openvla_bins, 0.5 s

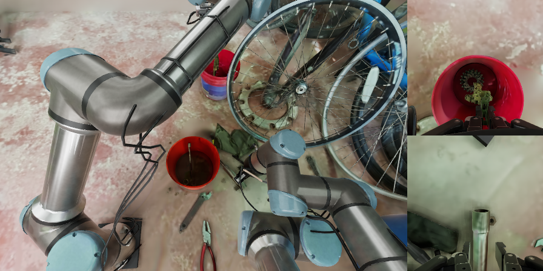R 145 159 681, -20 45 87, -76 49 -43, 38. L 65 -374 724, 3 39 92, -6 -92 39, 10. Camera 743, 3 -45 -89

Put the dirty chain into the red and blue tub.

128 128 128 128 128 128 109 128 135 143 128 128 128 1
